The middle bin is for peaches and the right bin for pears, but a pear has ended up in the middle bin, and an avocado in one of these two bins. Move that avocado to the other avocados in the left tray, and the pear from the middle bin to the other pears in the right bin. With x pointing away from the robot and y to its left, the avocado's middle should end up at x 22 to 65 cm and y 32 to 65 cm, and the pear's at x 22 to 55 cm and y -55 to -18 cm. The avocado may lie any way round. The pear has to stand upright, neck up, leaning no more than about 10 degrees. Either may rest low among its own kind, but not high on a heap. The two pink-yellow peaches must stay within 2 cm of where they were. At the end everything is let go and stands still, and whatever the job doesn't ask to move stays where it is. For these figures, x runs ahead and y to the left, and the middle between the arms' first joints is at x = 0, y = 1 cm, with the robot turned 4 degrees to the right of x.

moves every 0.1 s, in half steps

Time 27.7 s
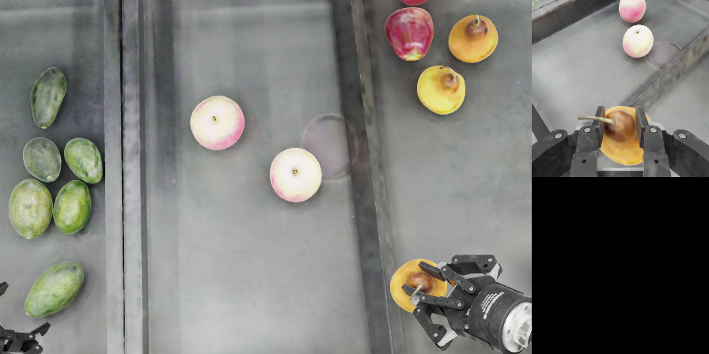C573 R553774295443567548565502576035e625700229 L422791293540579546425500566080e398685229

R546508504
R542518506
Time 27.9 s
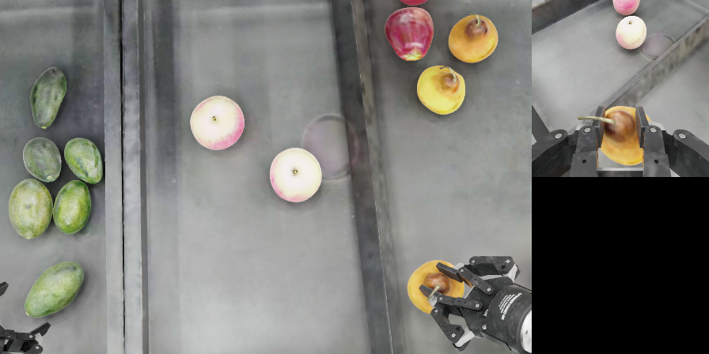C573 R558776295444567548566502575035e626698228 L422791293540579546425500566080e398685229

R546528508
R558538509
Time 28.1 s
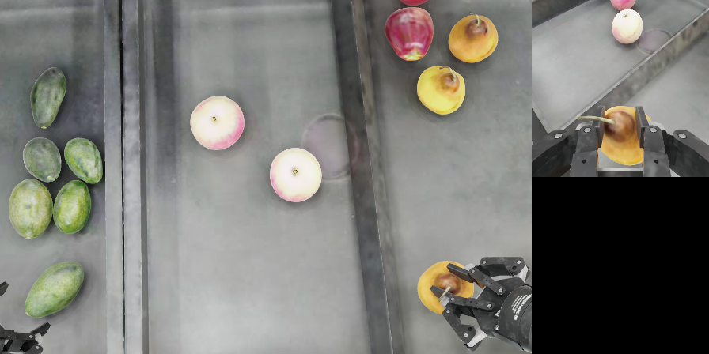C573 R561778296443567548566502575035e626698228 L422791293540579546425500566080e398685229

R534522508
R516522507
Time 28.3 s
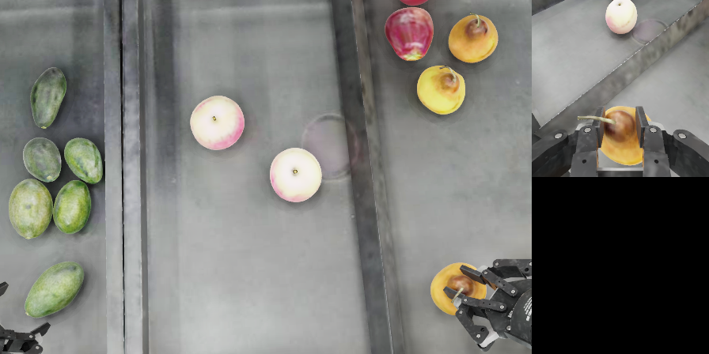C573 R567783296444568548566502575035e626699229 L422791293540579546425500566080e398685229

R508526506502500502490
R510530507
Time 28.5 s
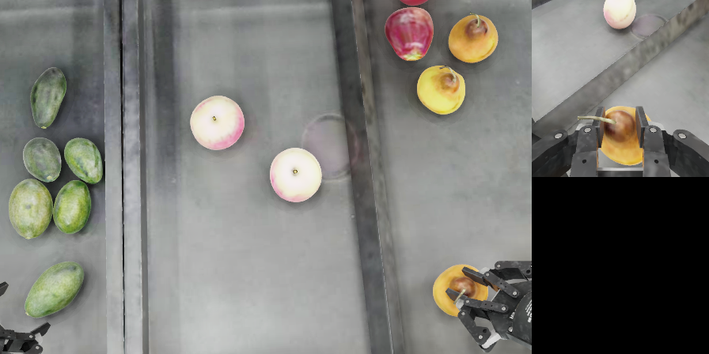C573 R568785296444568548566502575035e625700229 L422791293540579546425500566080e398685229

R506522508
R500508508
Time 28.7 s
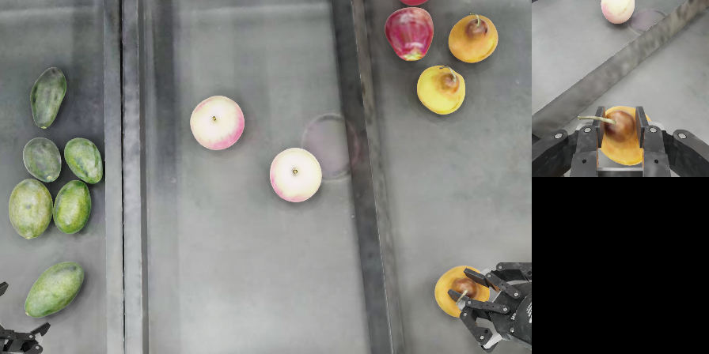C573 R570789296445568548567502575034e624701230 L422791293540579546425500566080e398685229

R496506506
R494508506
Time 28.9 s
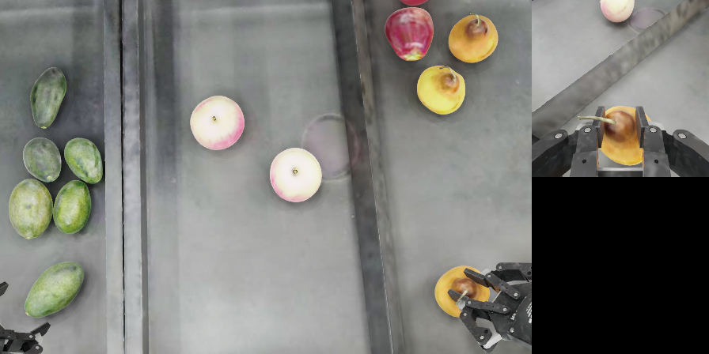C573 R570790296445568548567502575034e623702230 L422791293540579546425500566080e398685229

R494510506
R492506508
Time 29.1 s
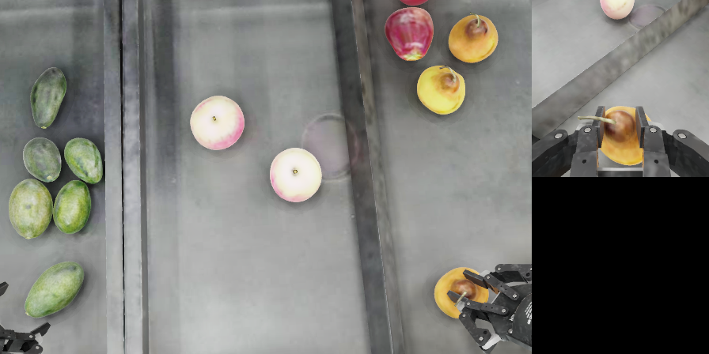C573 R570791296445568548567502575034e622703230 L422791293540579546425500566080e398685229

R492506508
R492508506
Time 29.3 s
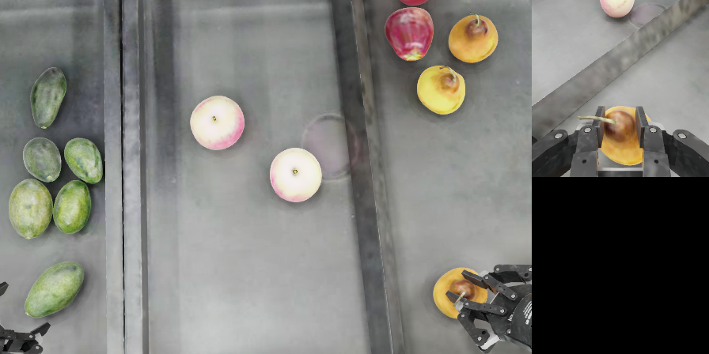C573 R570793296445568548567502575034e621704231 L422791293540579546425500566080e398685229

R494504506
R494498506502500502524
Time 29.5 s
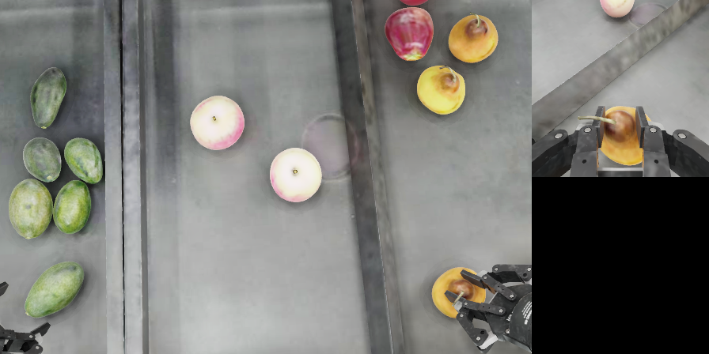C573 R569794296444568548567502575036e621704231 L422791293540579546425500566080e398685229

R496496504502500502524
R496496504502500502521
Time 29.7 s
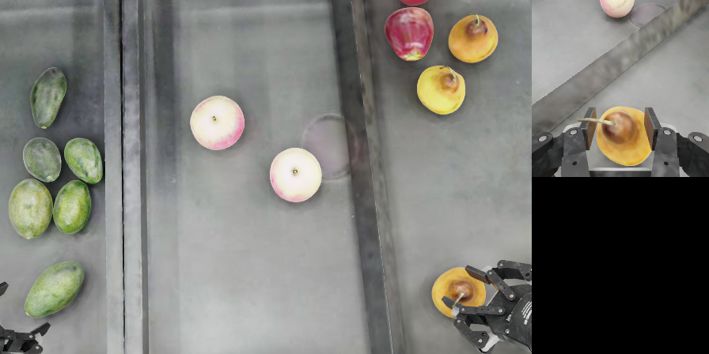C573 R569794296444567548567502575055e621704231 L422791293540579546425500566080e398685229

R496496504502500502505
R496496504
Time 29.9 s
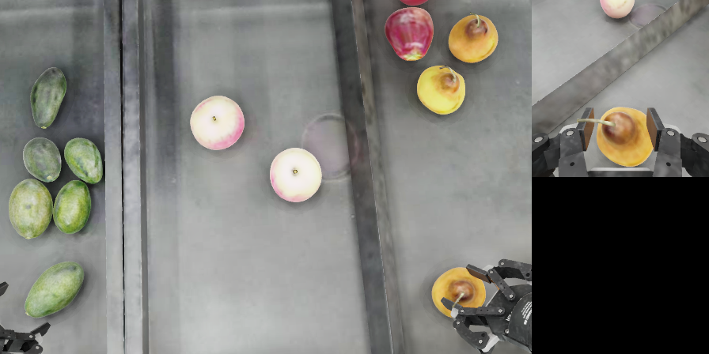C573 R569794296444567549567502575058e621704231 L422791293540579546425500566080e398685229

R498496504
R498498504
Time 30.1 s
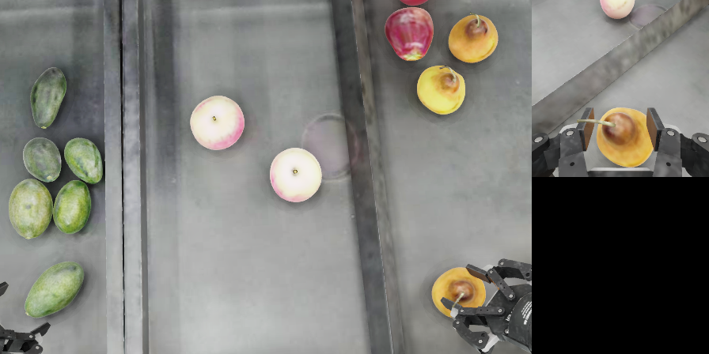C573 R569793296444567549567502575058e621704231 L422791293540579546425500566080e398685229

R498498502
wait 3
R519468485
R540438470
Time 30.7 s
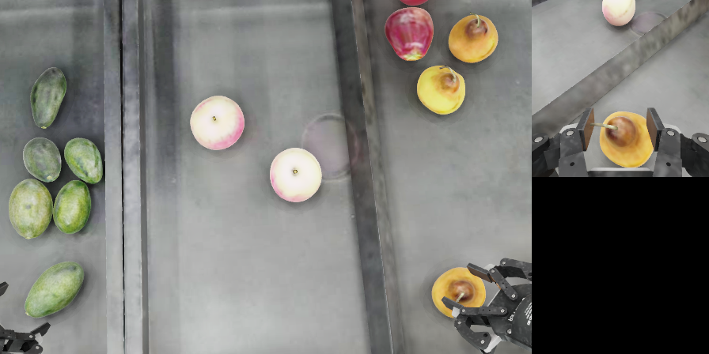C573 R570788295442565549566502575058e624701229 L422791293540579546425500566080e398685229

R554428463
R550424463
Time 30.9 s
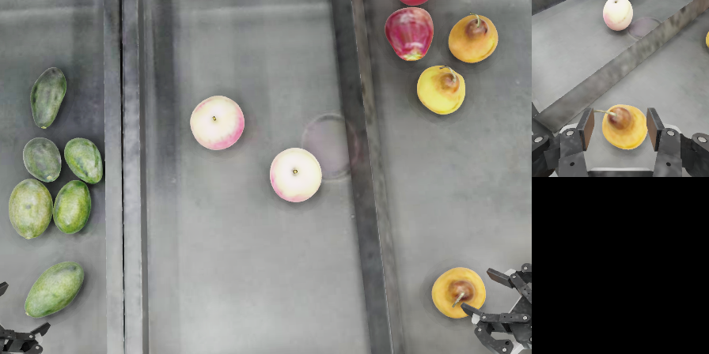C573 R574780292443565549567502574058e629695225 L422791293540579546425500566080e398685229

R531456476
R517492487
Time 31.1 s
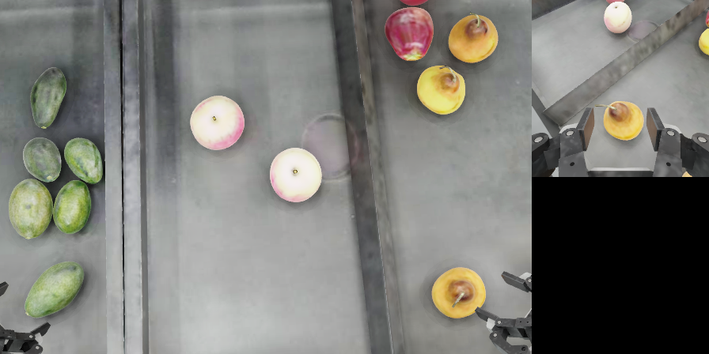C573 R577776290443566549566502575058e632690223 L422791293540579546425500566080e398685229

R504504494
R504502496
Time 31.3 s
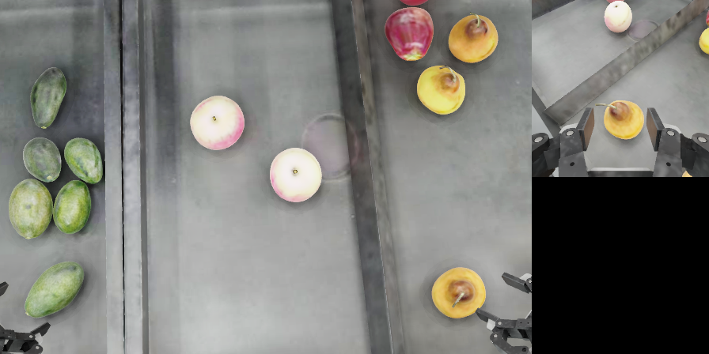C573 R577776290443566549566502575058e632690223 L422791293540579546425500566080e398685229

R504502496
R502502498
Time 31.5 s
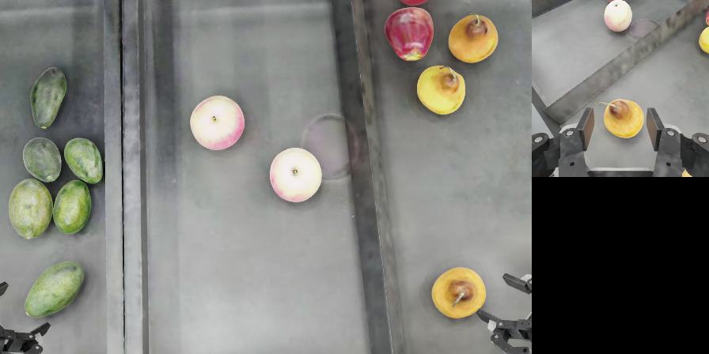C573 R577777290443566549567502575058e632690223 L422791293540579546425500566080e398685229

hold
hold
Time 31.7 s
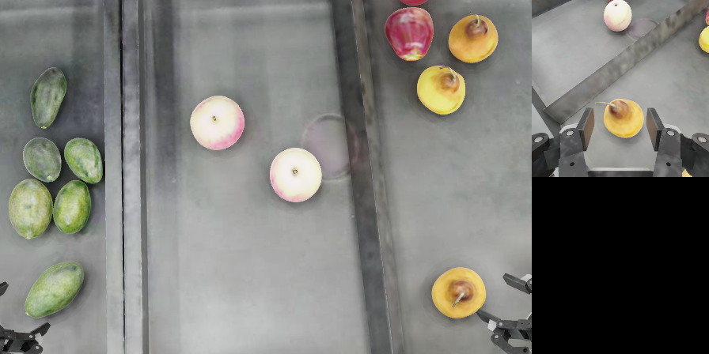C573 R577777290444566549567502575058e632690223 L422791293540579546425500566080e398685229

hold
hold
